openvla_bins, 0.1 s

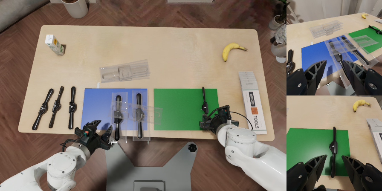R 294 92 787, 0 -27 96, 100 -2 -1, 42. L -160 124 745, 34 -41 85, 90 41 -16, 45. Camera 854, -1 -29 -96

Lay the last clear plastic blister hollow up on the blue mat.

128 128 128 128 128 128 136 130 125 126 128 133 140 145
